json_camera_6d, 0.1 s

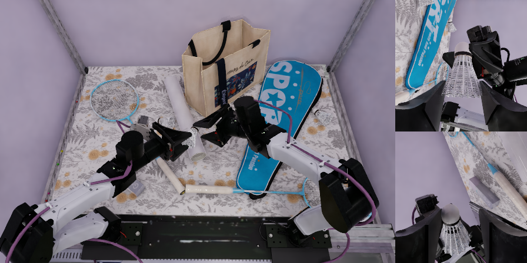R 14 -7 906, -71 -15 69, 36 77 53, 52. L -34 24 869, 71 -48 51, 14 -63 -77, 48. Camera 975, -3 -51 -86
{"right": {"position": [0.014, -0.007, 0.906], "rotation": [0.609, -0.621, 0.493, 0.356, 0.769, 0.530], "gripper": 0.052}, "left": {"position": [-0.034, 0.024, 0.869], "rotation": [-0.687, -0.618, 0.382, 0.135, -0.625, -0.769], "gripper": 0.048}}

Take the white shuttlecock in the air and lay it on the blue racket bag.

{"right": {"position": [0.004, -0.017, 0.898], "rotation": [0.600, -0.635, 0.488, 0.339, 0.753, 0.564], "gripper": 0.040}, "left": {"position": [-0.034, 0.025, 0.869], "rotation": [-0.690, -0.618, 0.378, 0.138, -0.625, -0.769], "gripper": 0.040}}
